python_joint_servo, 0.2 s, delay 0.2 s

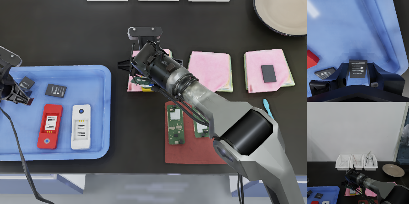R joints 42 132 -108 -18 53 48, 436 15 50, 42 2 -91, -3 100 1, 48. L joints 20 107 -61 -27 37 69, 377 368 38, 34 -16 -93, 50 87 3, 33. Camera 5 -2 854, 38 1 -93, 0 -100 -1
right.servo_j([0.726, 2.305, -1.884, -0.312, 0.918, 0.845])
right.gripper.move(0.048)
left.servo_j([0.342, 1.872, -1.058, -0.472, 0.638, 1.212])
left.gripper.move(0.033)

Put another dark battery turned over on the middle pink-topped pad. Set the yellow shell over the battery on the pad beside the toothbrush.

right.servo_j([0.575, 2.079, -1.707, -0.241, 0.823, 0.654])
right.gripper.move(0.003)
left.servo_j([0.265, 1.639, -1.042, -0.563, 0.663, 1.047])
left.gripper.move(0.000)
